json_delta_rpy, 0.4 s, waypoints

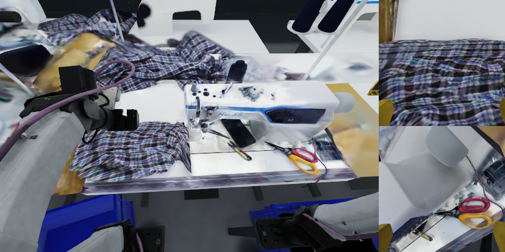R 274 -480 294, 53 8 -84, -59 -68 -43, 94. L 334 290 183, 55 0 -84, -1 -100 0, 94. Camera 20 83 596, 56 -5 -82, -6 -100 3

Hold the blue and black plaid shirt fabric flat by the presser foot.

{"right": {"position": {"x": 45.3, "y": -73.4, "z": -39.0}, "rotation": {"roll": 21.2, "pitch": 0.7, "yaw": -24.5}}, "left": {"position": {"x": 35.2, "y": -10.0, "z": -67.6}, "rotation": {"roll": -0.1, "pitch": -8.9, "yaw": 0.3}}}
